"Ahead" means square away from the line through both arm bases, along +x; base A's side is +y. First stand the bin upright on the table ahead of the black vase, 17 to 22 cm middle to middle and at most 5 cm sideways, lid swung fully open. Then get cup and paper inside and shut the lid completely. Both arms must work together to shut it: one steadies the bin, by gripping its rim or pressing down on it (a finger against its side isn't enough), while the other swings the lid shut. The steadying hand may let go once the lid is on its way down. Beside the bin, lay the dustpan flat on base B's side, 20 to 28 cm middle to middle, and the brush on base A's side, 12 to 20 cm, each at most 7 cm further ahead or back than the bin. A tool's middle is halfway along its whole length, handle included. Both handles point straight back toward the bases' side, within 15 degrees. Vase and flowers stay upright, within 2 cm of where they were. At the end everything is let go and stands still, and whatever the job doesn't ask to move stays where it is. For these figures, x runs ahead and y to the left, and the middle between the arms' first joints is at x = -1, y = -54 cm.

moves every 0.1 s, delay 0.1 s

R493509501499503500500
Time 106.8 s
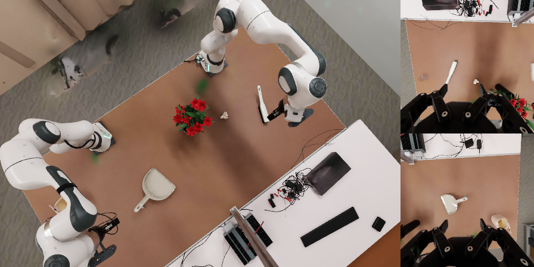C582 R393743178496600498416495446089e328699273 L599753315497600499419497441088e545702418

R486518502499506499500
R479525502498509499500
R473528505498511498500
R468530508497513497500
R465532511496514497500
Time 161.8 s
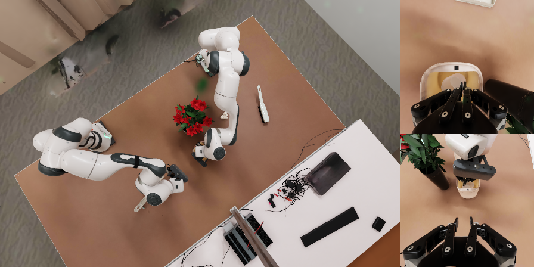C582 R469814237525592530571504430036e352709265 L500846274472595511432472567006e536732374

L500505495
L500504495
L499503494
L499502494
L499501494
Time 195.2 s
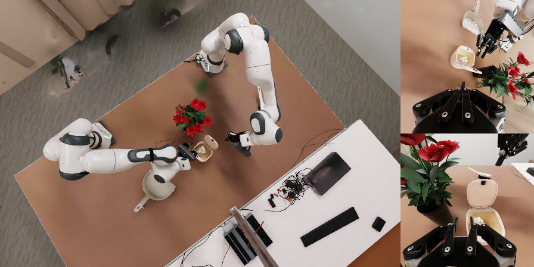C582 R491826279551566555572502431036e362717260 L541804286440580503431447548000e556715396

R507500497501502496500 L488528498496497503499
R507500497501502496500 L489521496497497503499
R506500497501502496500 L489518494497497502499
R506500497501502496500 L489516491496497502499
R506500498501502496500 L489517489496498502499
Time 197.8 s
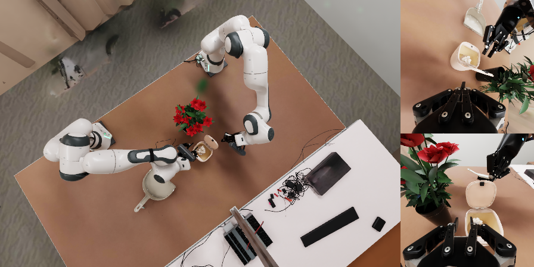C582 R492825279553565555572501430036e362718259 L536821286438579499431446548000e557717394

R503500499
R502500499
R502499499
hold
hold
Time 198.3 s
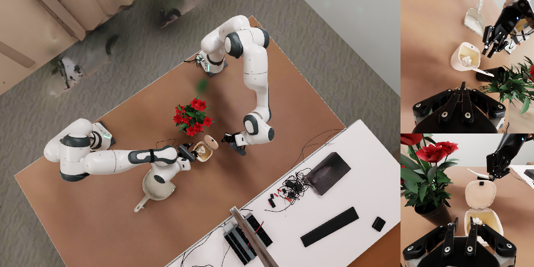C582 R493826279553565555572501430036e363718258 L536821286438579499431446548000e557717394

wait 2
R503510503
R505518505
R505522506501499499500
R505523506
R505520504
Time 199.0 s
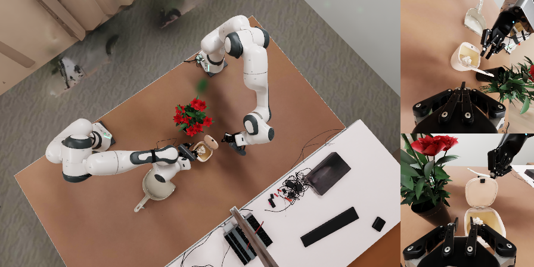C582 R493830280553564555572500430036e364720257 L536821286438579499431446548000e557717394

R505516502
R504511502
R503509502
R502508502
R502509502
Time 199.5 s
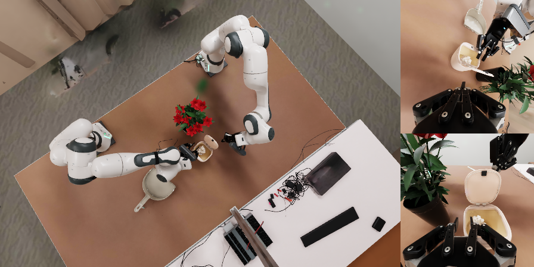C582 R494835280553563556572501431036e367724254 L536820285438579498431447548000e557717394

R501510502
R501508502
R501506502
R502503502
R502501502
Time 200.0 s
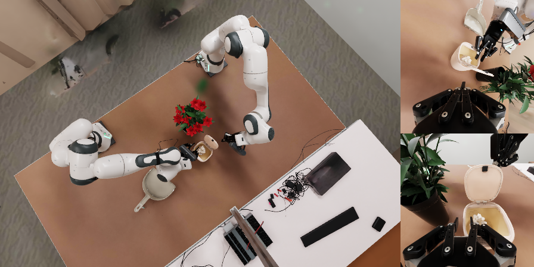C582 R494838280553563556572501431036e368726253 L536820286438579499431447548000e556717394

R501500502
R501501502
R500501503
R500501502
R500501502
R500501502
R500501502
R500501502
R500501502
R500501502
R500501502
hold
R499501500499500501464
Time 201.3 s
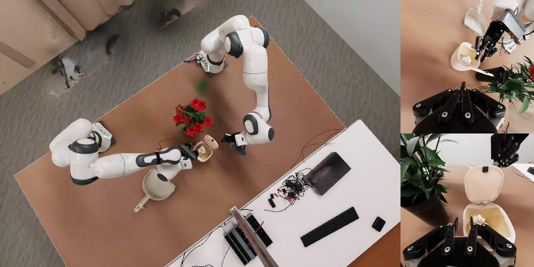C582 R495838281554563556572500431036e368726253 L536820286438579498431447548000e556717394

R499501499499500501464
R499501498500500501464
R499501497500500501480
R499501497500500501491
R499501497500500501491
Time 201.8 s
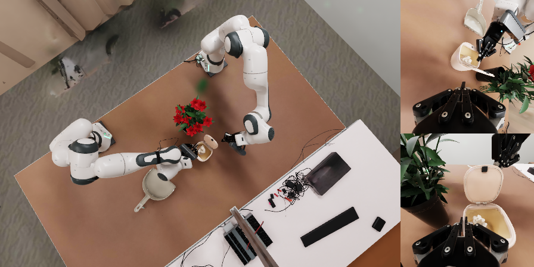C582 R495838281554563556572500431009e368726253 L536820286438579498431447548000e556717394

R499501497500500501491
R499501497
R499501497
R499501497
R499501498
R498501498
R498501498
R498501498
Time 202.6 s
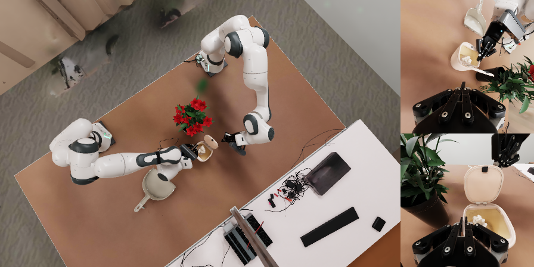C582 R495838281553563556572500431009e368726253 L536820286438579498431447548000e556717394

R498501498
R498501498
R498501498
R498501499
R498501499
R498501499
R498501499
R498501499
R498501500
R498501500
R498501500 L487496500
R498501500 L474492499
R498501500 L466488496
R498501500 L463486493500501499499
R498501500 L468486489
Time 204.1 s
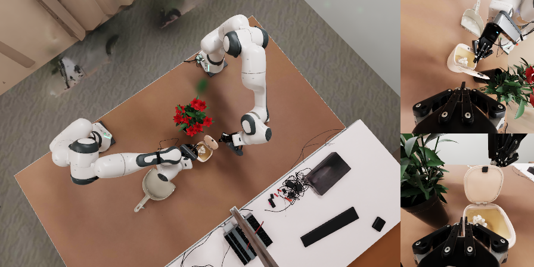C582 R495838281553563556572501431009e369726253 L530818285437578499432446549000e555717394

R498501500 L475487485
R498501500 L480489481
R498501500 L483490477
R498501500 L483493474
R498501500 L482496471
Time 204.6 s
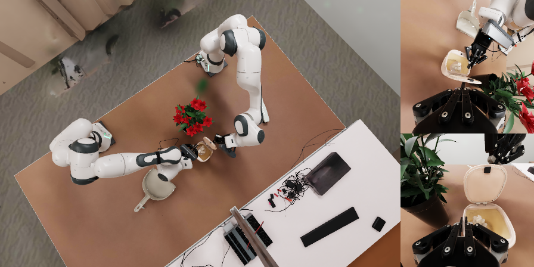C582 R495838281553564556572501431009e369726253 L520814283438579500432447550000e551716393

R498501500 L481501469
R498501500 L481505468
R498501500 L483510468
R498501500 L485512469
R498501500 L488513470
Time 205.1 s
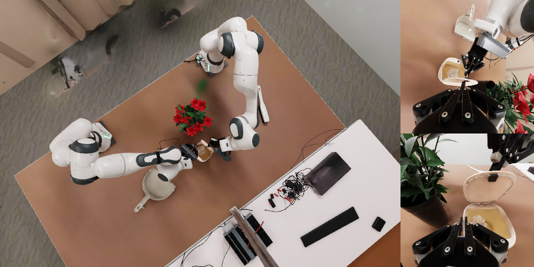C582 R495838281553564556572501431009e369726253 L513812277438578499432446550000e549718390

R498501500 L490514471
R498501500 L495513475
R498501500 L498512479
R498501500 L501510482
R498501500 L503509484
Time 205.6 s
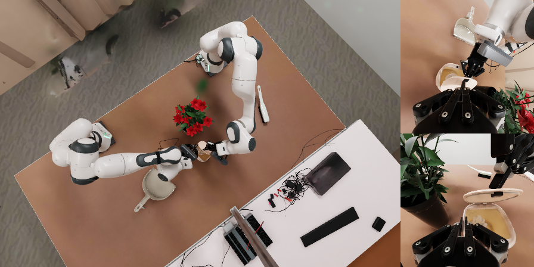C582 R495838281553564556572501431009e368726253 L508814272436577499433445550000e549721386

R498501500500500500523 L504509485501499497499
R498501500500500500523 L504509486501500497499
R499501500500500500523 L504509487501500497499
R502497502501500499514 L503509487501500497499
R505481502 L503509487501500497499
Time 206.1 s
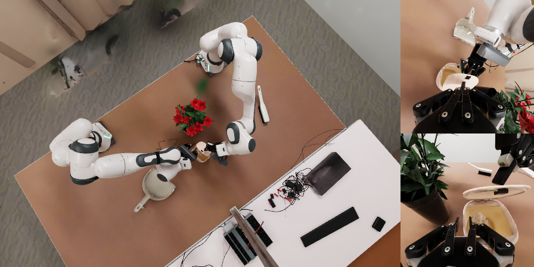C582 R493840279552565555572501431031e368726254 L508814271436577499433445549000e549722385

R504469501 L504509488501500497499
R501458498 L504509488501500497499
R498449496 L504509488501500497499
R491445492502499498500 L504509487501500497499
R485445488503499498500 L504509487501500497499
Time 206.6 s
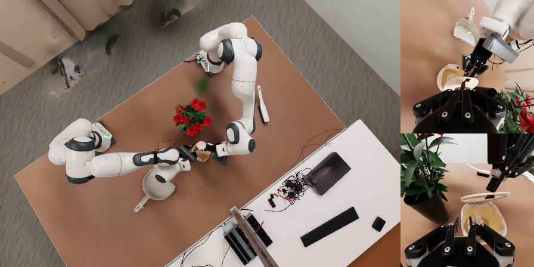C582 R492834276553566553571500430032e365722255 L507815271436577499433445549000e549722385

R485453490503498498500 L503507488
R483456488503498499500 L502506489
R483457487502498499500 L502505490
R487461490 L502504490
R486463485500499500500 L501506489
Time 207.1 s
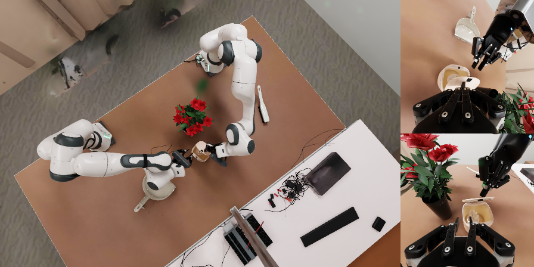C582 R484821268552567553571500430032e355713259 L507816270437577499432445549000e549724384

R484466481499499502500 L500507488
R486469481498499503500 L499508487
R485472476497498504500 L498511485
R485475473496498505500 L497513484
R487477474496498504500 L497514484
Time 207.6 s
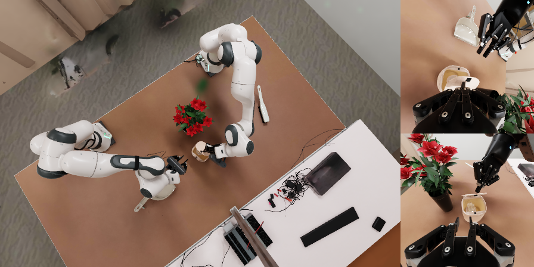C582 R476815257548573548571500429032e349708263 L506817269437577500432445549000e549725382

R487478473496499504500 L496516483
R489478474496498504500 L497517482
R492478477496498504500 L497517483
R497479484498498503500 L499515484
R505480494 L499517484
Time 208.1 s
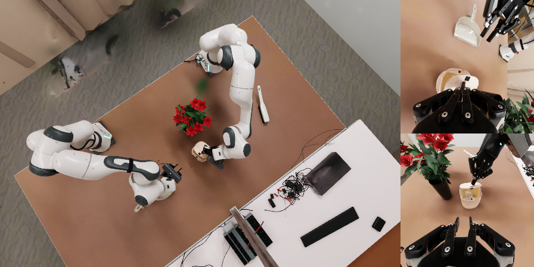C582 R466813242540582540570500429032e345706265 L503822266436577500433445549000e549729379

R510482502502498498500 L500518484
R513484506503497497500 L501517485
R513485507503497497500 L501517486
R513485507503497497500 L502515487
R513485507503497497500 L503513488
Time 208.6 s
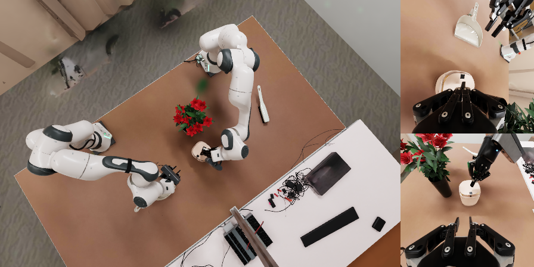C582 R465812241540583539570500428032e344705266 L501826265436577500433444549000e549731377

R513485507503497497500 L504513489
R513485507503497497500 L504512489
R513486506503497497500 L504513489499500497499
R511490505502498498500 L504513489499500497499
R508495504 L504511490
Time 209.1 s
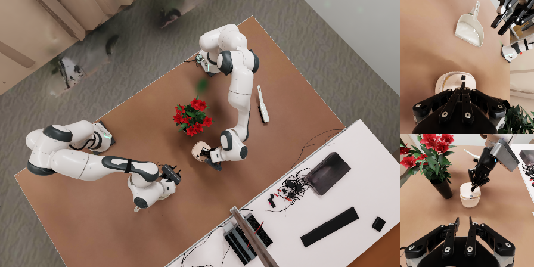C582 R467809242540582541571500430032e344705266 L500829264436577500432444548000e549733376

R506499503 L505509490
R505501502 L505507491
R505501502 L506505491
R505501502 L506505491
R505501502 L505505491
R505501502 L505505491
R504501501 L505505491
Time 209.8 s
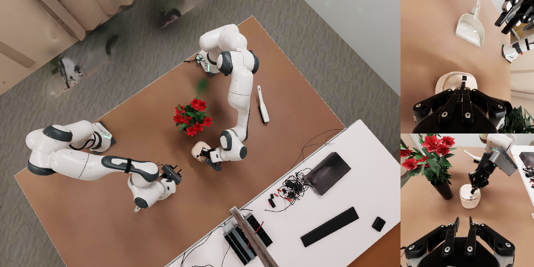C582 R468808243540582541572500430032e344705266 L501831263437578500432445549000e549734375

R504501500 L504505492
R503501500 L503504493
R503501500 L503504494
R502500500 L503503494
R502500500 L503503494
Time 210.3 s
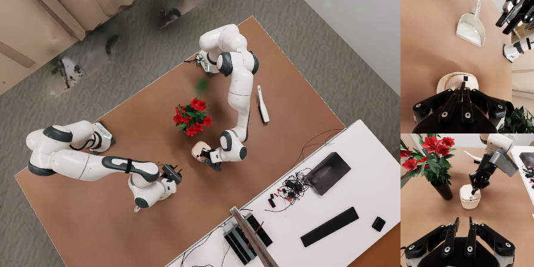C582 R468808243540582542572500430032e344706265 L501831263437578499432445549000e549734375

R502500500 L503503494
R502500500 L503504495
R502501500 L503504495
R502501500 L502503495
L502503496
L502502496
L502502496
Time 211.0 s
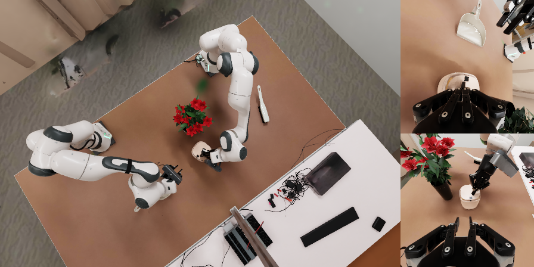C582 R468808243540581542572501430032e344706265 L501831262438578499432446549000e549735374

L502502496
L502502497
L502502497
L502502497
L502502497
L502502497
L502502497
L501501497
L500501498
hold
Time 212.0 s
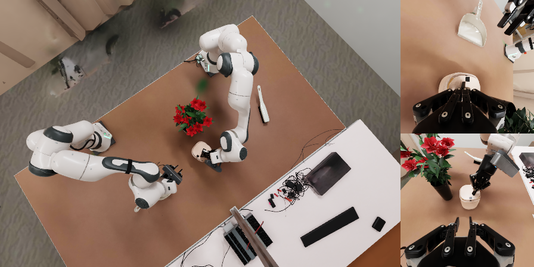C582 R469808243540581542572501430032e345706264 L502831262438579499431446549000e549735374

hold
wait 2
R489502490497500502500 L506492499
R478504480495499505500 L512482498
R467507471492499508500 L518473497
R470506476492499507500 L515476499
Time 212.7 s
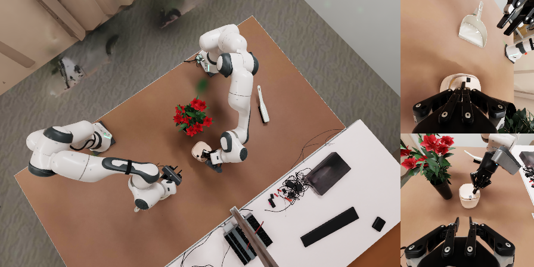C582 R466809239538583541572501431032e344706264 L503829260439579498431447549000e549735374

R466505474491499508500 L520473504
R462504474490499509500 L524472508501499500499
R455504470488499511500 L529468511502499499499
R462502477490500509500 L524473512
R460503477490500509500 L529477521502498497499
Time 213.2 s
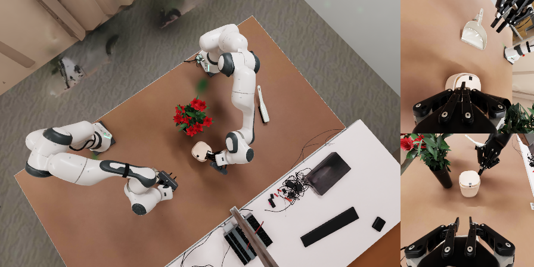C582 R458812230532588535573501432032e343705263 L510823258439579497430447548000e550735375

R457504476489500510500 L532484529502497495499
R452506471488499511500 L538489538503495494499
R460504478490500509500 L530492537503496495499
R460503477490500508506 L532494541502495494499
R458503476489500509506 L533495543502494493499
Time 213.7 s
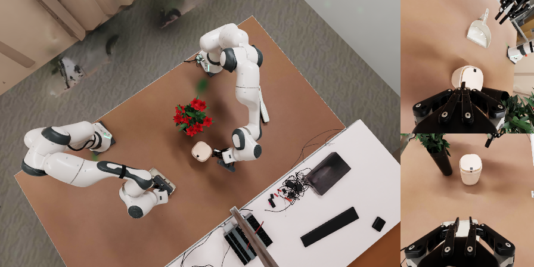C582 R447814220523594527574501433032e341704264 L521819262442582496426450544000e552729380

R454504472488499510506 L536498546502494492499
R461502479490500509500 L529497542502495494499
R460502478490500509505 L531497544502494493499
R458502476489500509505 L533498545502494493499
R454503472488499510505 L537499548502493492499
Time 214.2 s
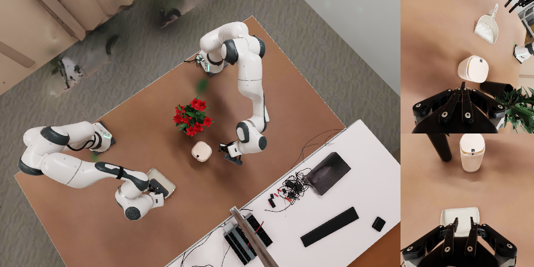C582 R437816211515597518574501433040e339704265 L532820271448586494420454538000e553722387

R461502478490499508500 L530498543502494493499
R460501478489499508500 L530497545502494493499
R459502476488499509500 L531498547502493493499
R455502472487499509500 L534499550503493492499
R463501479489500507500 L528498544502494494499
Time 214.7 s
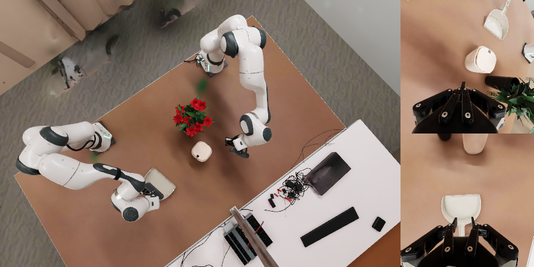C582 R425819202505600508576502435043e338703265 L544821280455589493414459531000e552716394

R463501477489500507510 L528498546503494493499
R462501475488499507511 L529498547503493493499
R458502471487499508510 L533499551503492492499
R465501477489499506500 L526498545502494494499
R465501477489499506507 L527498547502494494499
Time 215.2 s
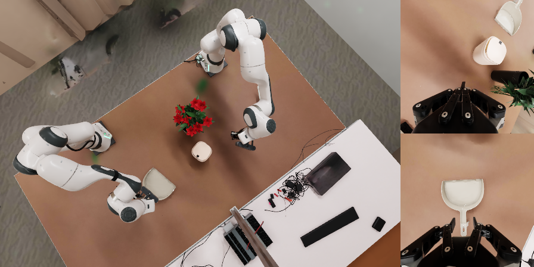C582 R414821192495600498576502435053e336703265 L555822291462592493409465523000e551711401

R463500476488499507507 L528498549503493493499
R460501472487499508507 L531499553503492493499
R467500479489499506500 L524498546502493494499
R477498488492499503500 L525498548503493494499
R486496496494499501500 L527499549503493494499
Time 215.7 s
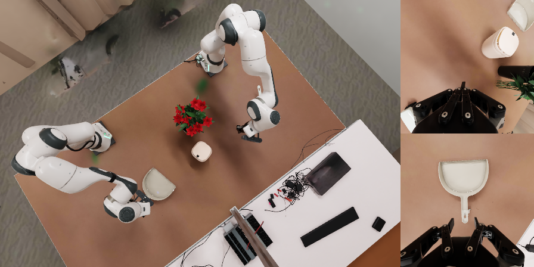C582 R403823183487599489576503435060e335703264 L566823301469595494406470516000e549707407

R491495499495499501500 L530499552504493493499
R492495500495499501500 L524499546503494494499
R492495500495499501500 L524499547503493494514
R492495501496499500500 L525499548503493494509
R492495501496499500500 L528499552503492494508
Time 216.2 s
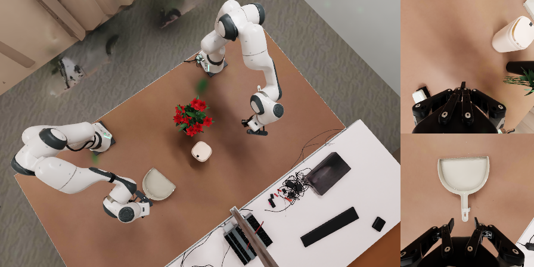C582 R402823182487598488576502435060e335703264 L576824312476597496403476508008e548705412

R492495501496499500500 L522498545502494495500
R492495501496499500500 L523498546503493495510
R492495501496499500500 L524498548503493494510
R492495501496499500500 L528499551504492494509
R492495501496499501500 L521499544503494495500
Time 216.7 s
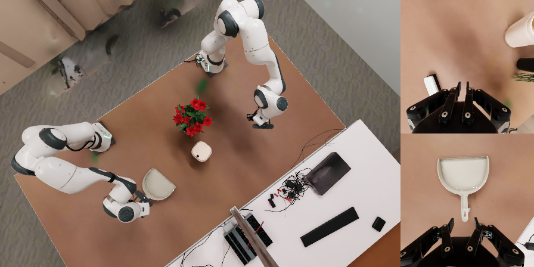C582 R402823182487598487577501436060e335703265 L588825324483599499401483499019e547703416

R494496502497500501500 L522499545503493495514
R497497502 L523499546503493495514
L526500549504492495513
L519499543503494496500
R502501499 L520499544503494496516
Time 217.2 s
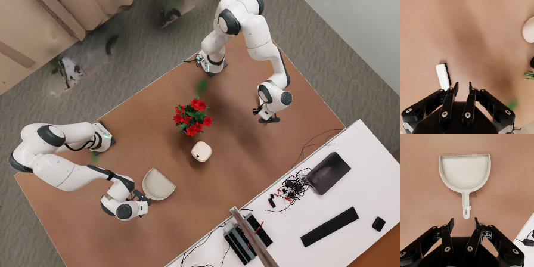C582 R400822182486598485577501436060e334702267 L599826333488599503401489492033e548702419

R502501499 L521499545504493495516
R502501500 L523499547504493495514
R502501500 L518498542503494496500
R502501500 L515498540502494497518
L512498536502495497518
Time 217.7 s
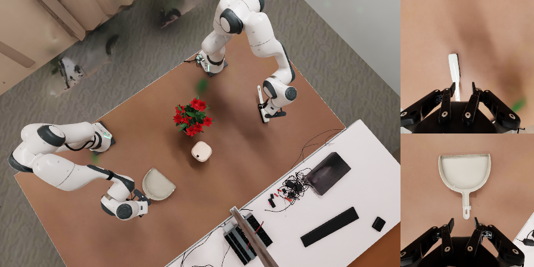C582 R400822182486598484577500436060e334702267 L609827344493600507401494484050e549702421

L509498534502495497517
L507497531502496498500
L504497529501496498500
L502497527501497498500
L500498526501497499500
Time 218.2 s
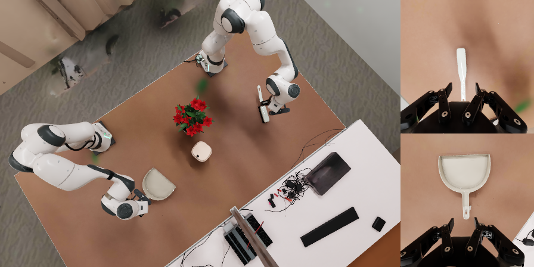C582 R400822182486598484577500436060e334702267 L616828350496599510402498480067e550702422

L499498525501497499500
L499498524501497499500
L499498524
L497498522
L495498521
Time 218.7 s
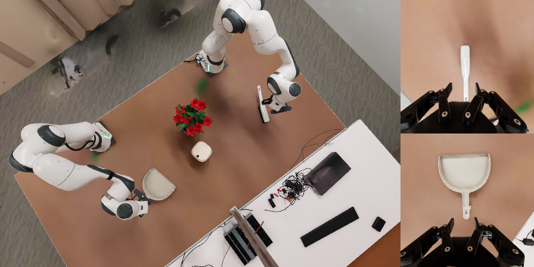C582 R400822182486598484577500436060e334702267 L619828352497599511402500478067e550702422

L494498519
L493498518
L493498518
L493498518
L493498518
L493497516
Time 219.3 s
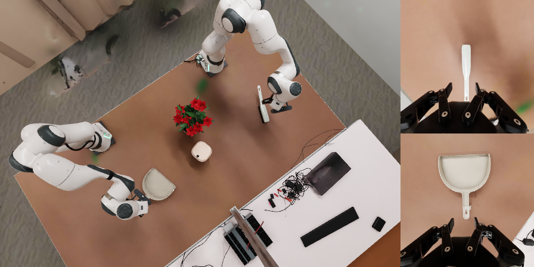C582 R400822182486598484577500436060e334702267 L619828354497599511403500477067e550702422

L493497512
L494498507
L496500503
L497501502
L498502501
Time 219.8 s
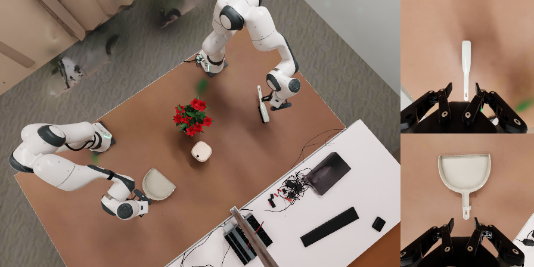C582 R400822182486598484577500436060e334702267 L618827357497599511403500476067e548701425

L498502500
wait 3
R504513503 L500514493
R507527508 L502527485
R511539513 L504539479
R508534513 L504536480
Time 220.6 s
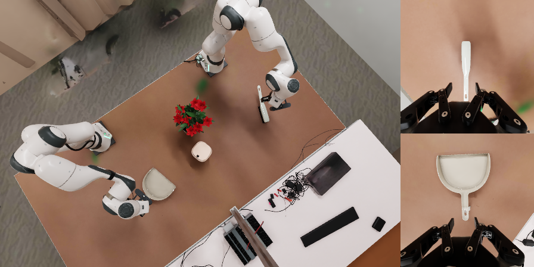C582 R402825182486598483576500436060e335703265 L617829356498599510403500477067e548701424

R506536513 L505542479
R504535511 L507545477
R502533510 L508543475
R499534508 L507544479
R496532504 L506542484
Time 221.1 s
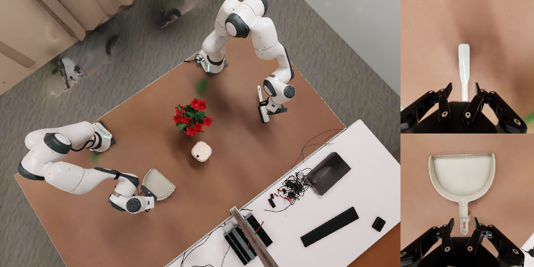C582 R405838185486598484577500436060e339706259 L618842352498600510402500478067e555705418

R495525502 L505535488
R494521500 L505530491
R494517501 L505526492
R495514501 L506523493
R496512501 L506522493
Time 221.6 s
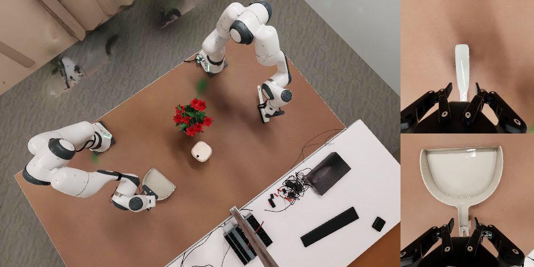C582 R404848185486598484577501436060e342709254 L617851351497599510402500478067e560708412

R496509502 L506519494
R497508502 L506519494
R497508502 L506519495
R497509501 L506519495
R497509501 L505519495
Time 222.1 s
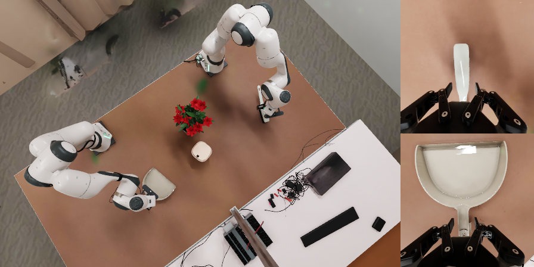C582 R404851185486598484577501436060e343711252 L617855351497599510402499478067e562710411

R497506501 L505517495
R497504502 L505514495
R498501502 L506512495
R498500502 L506510495
R498499502 L506510495
